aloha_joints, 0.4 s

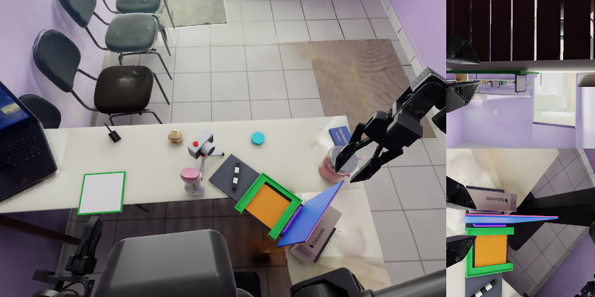R joints 21 -123 2 -81 -61 -63 96, 311 -385 305, -35 37 -86, 65 76 6, 35. L joints 49 27 8 -100 112 9 -42, 280 347 4, 99 -17 0, 0 0 100, 25. Camera 81 -72 919, 45 -2 -89, -4 -100 0
[0.848, 0.472, 0.136, -1.745, 1.951, 0.151, -0.737, 0.24, 0.374, -2.151, 0.036, -1.418, -1.060, -1.108, 1.670, 0.34]

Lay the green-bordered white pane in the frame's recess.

[0.804, 0.470, 0.123, -1.737, 1.950, 0.148, -0.706, 0.23, 0.374, -2.151, 0.036, -1.418, -1.060, -1.108, 1.670, 0.35]
